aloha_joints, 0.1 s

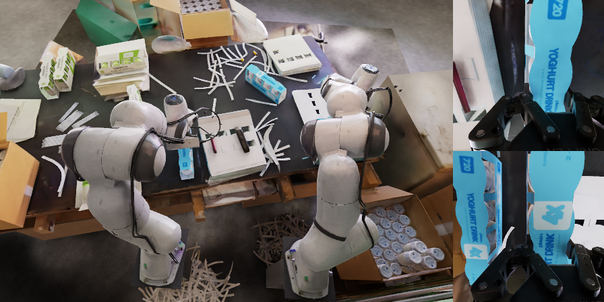R joints 27 35 -47 -104 29 126 40, 618 -472 134, -2 -2 -100, 96 27 -2, 52. L joints -17 0 12 -149 1 149 -19, 435 269 98, -1 0 -100, -21 98 1, 53. Camera -172 43 1151, 50 2 -87, 7 -100 2
[-0.296, 0.006, 0.205, -2.601, 0.024, 2.604, -0.338, 0.60, 0.464, 0.605, -0.819, -1.821, 0.508, 2.195, 0.704, 0.59]

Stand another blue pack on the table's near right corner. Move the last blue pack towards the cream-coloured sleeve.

[-0.295, -0.010, 0.199, -2.625, 0.025, 2.618, -0.343, 0.15, 0.390, 0.633, -0.786, -1.864, 0.577, 2.260, 0.629, 0.14]
